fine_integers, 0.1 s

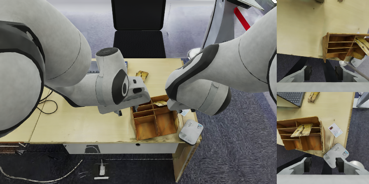R 444 -199 167, 8 19 -98, 21 -96 -17, 50. L 435 42 172, -10 -18 -98, 20 -97 16, 49. Camera -1 5 807, 65 -1 -76, -1 -100 1
44360,-19913,16670,-29405,-2976,-1411,4953,43505,4227,17217,29507,2854,-1704,4868

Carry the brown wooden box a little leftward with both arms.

44924,-19637,14690,-29361,-3040,-1358,5059,43647,3042,15406,29362,3103,-1809,5113
